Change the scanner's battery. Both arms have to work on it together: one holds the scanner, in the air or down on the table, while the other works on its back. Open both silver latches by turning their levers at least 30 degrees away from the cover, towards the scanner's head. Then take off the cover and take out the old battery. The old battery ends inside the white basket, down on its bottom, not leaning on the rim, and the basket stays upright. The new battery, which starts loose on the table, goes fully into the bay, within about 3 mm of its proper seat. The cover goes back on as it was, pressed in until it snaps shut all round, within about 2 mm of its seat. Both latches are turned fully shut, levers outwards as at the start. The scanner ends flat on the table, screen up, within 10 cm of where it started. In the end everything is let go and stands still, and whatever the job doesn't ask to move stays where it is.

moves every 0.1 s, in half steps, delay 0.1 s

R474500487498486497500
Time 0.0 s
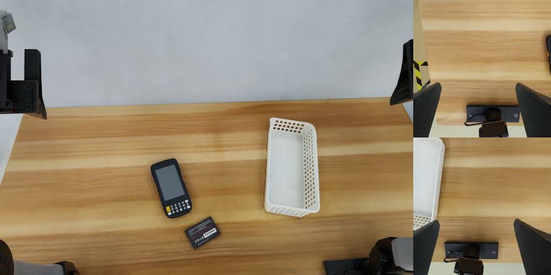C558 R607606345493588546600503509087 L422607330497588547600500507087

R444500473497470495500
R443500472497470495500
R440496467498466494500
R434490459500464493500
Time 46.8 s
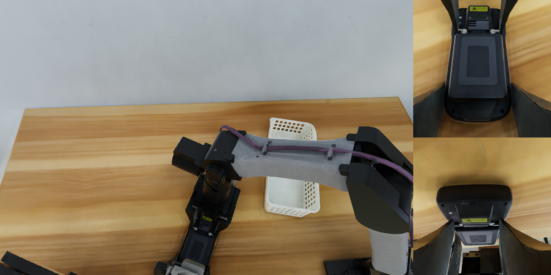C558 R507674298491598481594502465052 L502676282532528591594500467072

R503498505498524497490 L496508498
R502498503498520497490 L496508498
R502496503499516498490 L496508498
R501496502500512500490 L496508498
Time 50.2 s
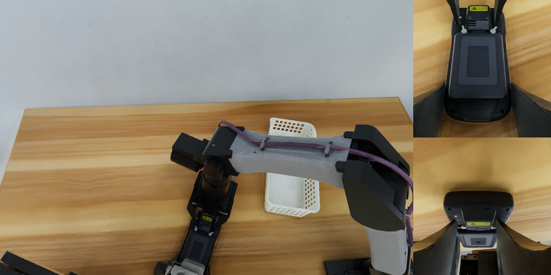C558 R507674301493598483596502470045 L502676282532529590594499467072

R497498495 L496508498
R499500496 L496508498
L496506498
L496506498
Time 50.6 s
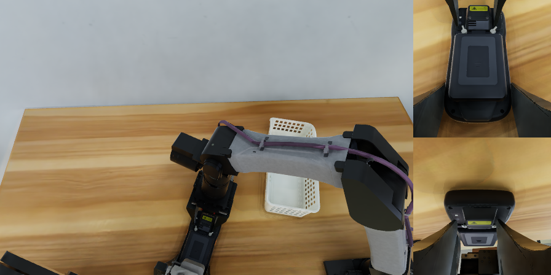C558 R507674301492598482595502470045 L502676282532529590594499467072

L496508498
L496508498
R500500497499500498512 L496506498
R502500499500500500512 L494508499
R501494494514500495521 L494508499
R501488492528502488515 L494506499
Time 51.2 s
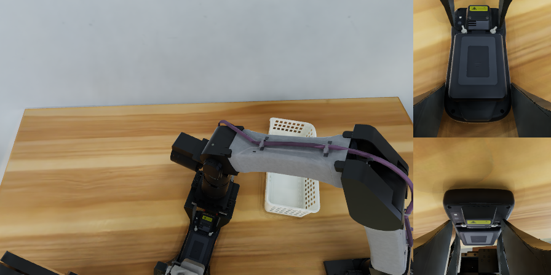C558 R507674301492598481595502470060 L502676282532529590594499467072

R497484478531502488512 L494508499
R490478473530502494505 L496508498
R491478484525504497500 L496506498
R493478490519504499500 L496506498
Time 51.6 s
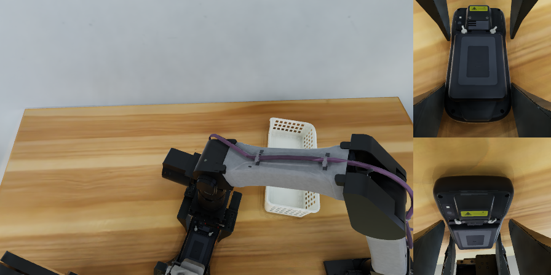C558 R507675295499599489596498471075 L502676282532529590594499467072

R493476493516504501500 L496506498
R490476490512502504500 L496506498
R491474487511502505500 L496506498
R491474487509500506500 L497506500
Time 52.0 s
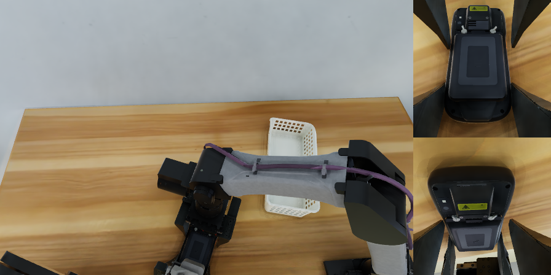C558 R506675293501600493595497469075 L502676282532529590594499467072

R491480491509500506500 L497508500
R491484491509500506500 L496506498
R493486493509500506500 L496506498
R497486495508500504500 L496506498
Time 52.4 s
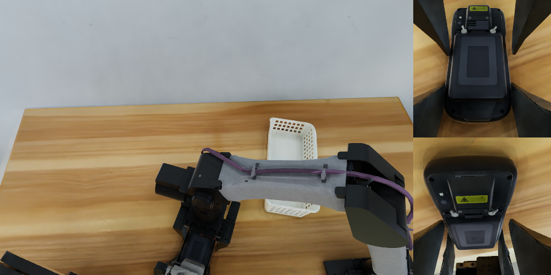C558 R505675291501600493595497469075 L502676282532529590594499467072

R499486498508500504500 L496506498
R498486501508500504500 L496508498
R498486501508500504500 L496506498
R498486501508500504500 L496506498
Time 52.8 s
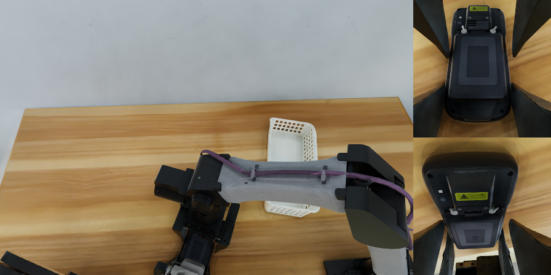C558 R505675290501600493595497469075 L502676282532529590594499467072

R501486502507500503500 L496506498
R502488503507500503500 L496508498
R502492503 L496506498
L497506500
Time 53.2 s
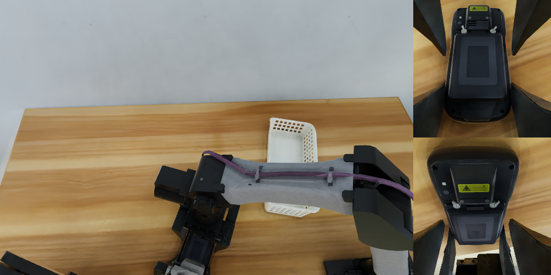C558 R505673290499600496595500469075 L502676282532529590594499467072

L497506500
L496506498
L496506498
L496506498
R500502497499500498460 L496506498
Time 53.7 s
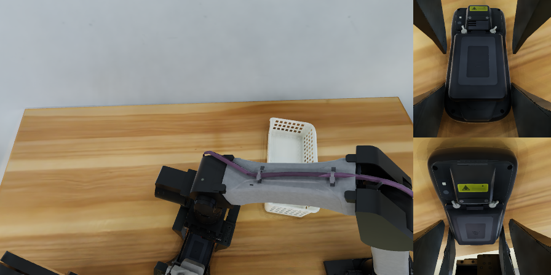C558 R505673291499600497595500469075 L502676282532529590594499467072

R502500499499500498460 L496506498
R502500499499500498460 L496508498
R499500498500500500460 L496506498
R499500498500500500460 L496506498
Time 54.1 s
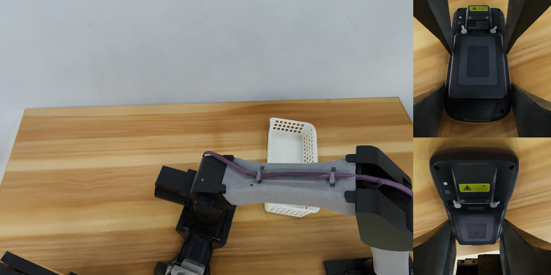C558 R505673291499600497595500469059 L502676282532529590594499467072

R500494500 L496506498
R500486500 L497506500
R497472500 L497506500
R497458500 L494506499
R503428515498496501490 L496506498
R504400529499494506490 L493508500
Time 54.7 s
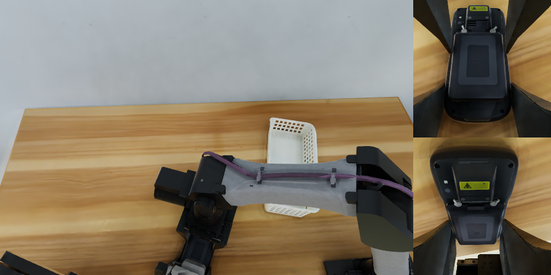C558 R506672290502600497595498469059 L503676281532529590594498467072

R512384545500488510490 L487508502
R520386557501482512490 L487508502
R543416533503472510490 L487508502
R556446507503462510490 L488508504
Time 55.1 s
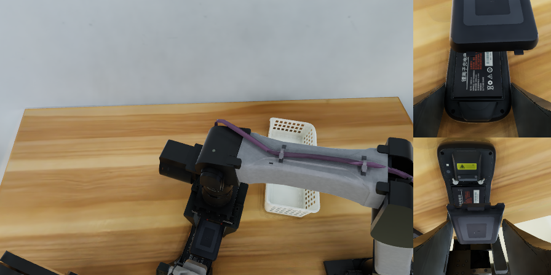C558 R510656295503600497596497472059 L503676281532530590594498467072

R557470491502464506490 L488508504
R566490483501462502490 L488508504
R574502477500460497490 L488508504
R573502475502460499490 L487508502
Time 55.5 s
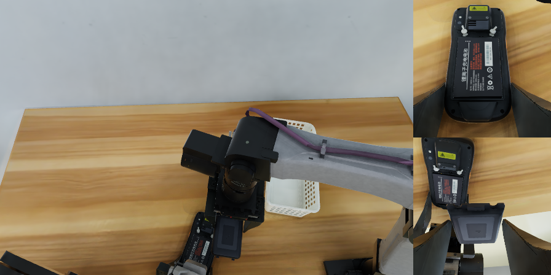C558 R521651294501600497599499489059 L503676281532530590594498467072

R571500472503458500490 L487508502
R570504467504456502490 L487508502
R562508470503460500490 L488508504
R546528468503464500490 L488508504
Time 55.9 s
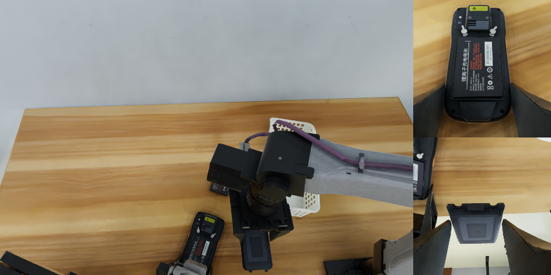C558 R532651289501600498600499505059 L503676281532530590594498467072

R532550462502468499490 L488508504
R524548468500476497490 L487508502
R510554473499482496490 L487508502
R495554476500488500490 L488508504
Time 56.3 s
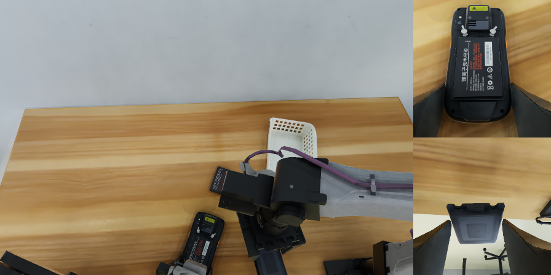C558 R539657282501600499597499522059 L503676281532530590594498467072

R494558475500490500490 L488508504
R498556477499494496490 L488508504
R501544484500498493490 L487508502
R501542492499500491490 L487508502
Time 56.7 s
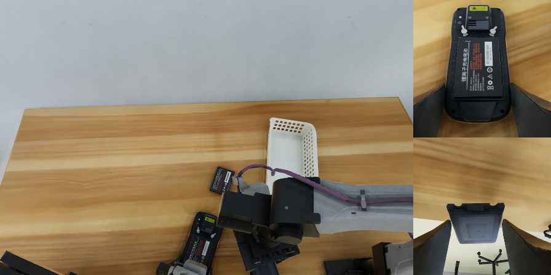C558 R537664278498600500596502528059 L503676281532530590594498467072

R502542496500502493490 L488508504
R503542498500502493490 L488508504
R506540498500500493490 L488508504
R506536498498500494490 L487508502
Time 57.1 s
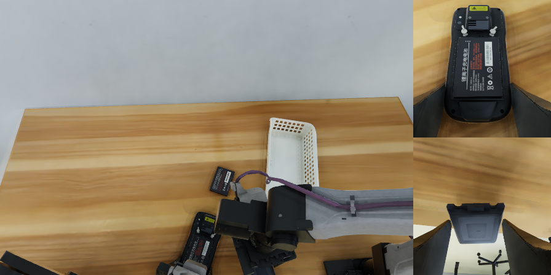C558 R536668277498600500596502528059 L503676281532530590594498467072

R506536498500500493490 L487508502
R505536497499500491490 L488508504
R505534497499500491490 L488508504
R506528498498500494490 L488508504
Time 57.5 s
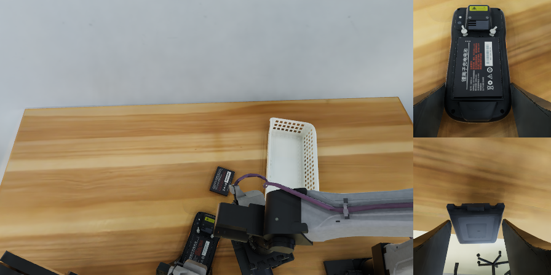C558 R536671277498600500596502528059 L503676281532530590594498467072

R506522501498500494490 L487508502
R504518499498500494490 L487508502
R504516499 L488508504
R504516499 L488508504
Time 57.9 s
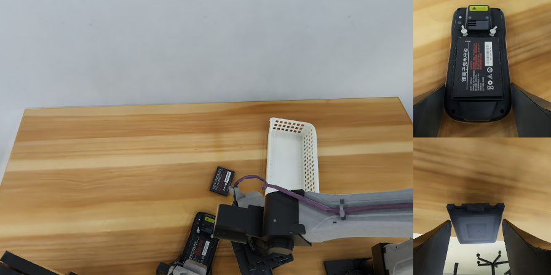C558 R536672276499600500596501528059 L503676281532530590594498467072

R504516499 L488508504
R503514500 L487508502
R503508500 L487508502
R503504500 L488508504
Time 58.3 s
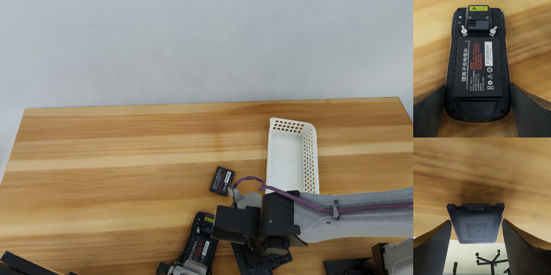C558 R537674276501600499596499528059 L503676281532530590594498467072

L488508504
L488508504
L487508502
L487508502
R498506501 L488508504
R500512503498502497490 L488508504
R501516502 L488508504
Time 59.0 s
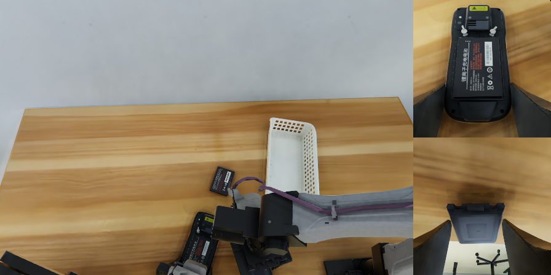C558 R537675276502600499596499528059 L503676281532530590594498467072

R501516502496502498490 L487508502
R501508502 L487508502
R500502500 L488508504
L488508504
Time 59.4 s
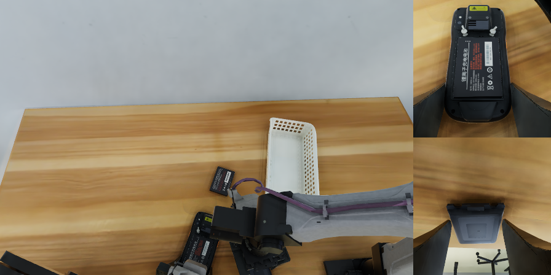C558 R537677277503600499596497527059 L503676281532530590594498467072

L488508504
L487508502
L487508502
L488508504
L488508504
L488508504
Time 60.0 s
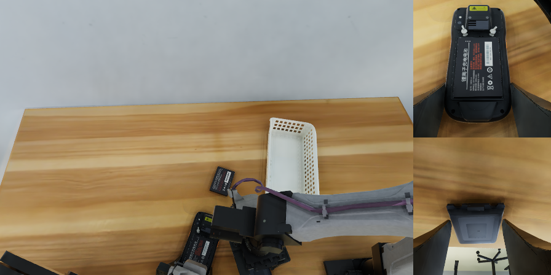C558 R537677277503600498596498527059 L503676281532530590594498467072

L487508502
L487508502
L488508504
L488508504
R498498501500500500526 L488508504
R498498501500500500526 L487508502
